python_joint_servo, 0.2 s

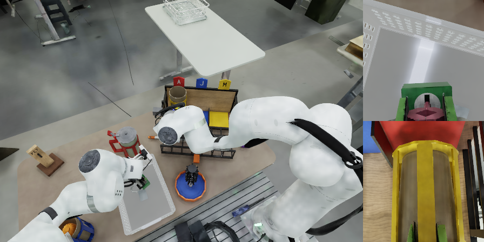R joints 13 4 17 -124 -75 131 -66, 609 -219 170, 70 -42 -58, 52 86 0, 15. L joints -47 -9 7 -142 -20 148 51, 388 58 99, 9 -33 -94, -96 -28 0, 32. Camera 21 49 943, 53 -27 -80, -45 -89 0
right.servo_j([0.235, 0.066, 0.291, -2.170, -1.309, 2.282, -1.155])
right.gripper.move(0.015)
left.servo_j([-0.815, -0.162, 0.128, -2.482, -0.356, 2.588, 0.898])
left.gripper.move(0.032)

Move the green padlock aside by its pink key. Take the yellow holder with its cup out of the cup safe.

right.servo_j([0.236, 0.062, 0.292, -2.171, -1.307, 2.278, -1.157])
right.gripper.move(0.000)
left.servo_j([-0.812, -0.165, 0.126, -2.480, -0.350, 2.583, 0.894])
left.gripper.move(0.001)
